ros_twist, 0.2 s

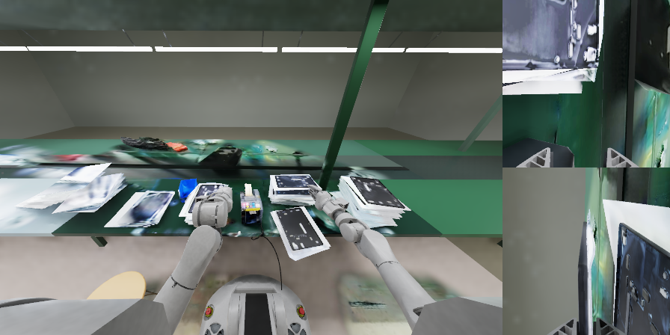R 566 -332 138, 98 17 -11, -11 -2 -99, 9. L 440 138 192, 85 1 -52, 52 1 85, 32. Base. Camera -119 25 672, 87 0 -50, 0 -100 0

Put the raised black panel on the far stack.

right_twist: {linear: {x: 0.010, y: -0.004, z: -0.023}, angular: {x: 0.00, y: 0.00, z: 0.00}}
right_gripper: {position: 0.000}
left_twist: {linear: {x: 0.033, y: 0.080, z: 0.011}, angular: {x: 0.06, y: 0.08, z: 0.17}}
left_gripper: {position: 0.032}
cmd_vel: {linear: {x: 0.000, y: 0.000}, angular: {z: 0.00}}
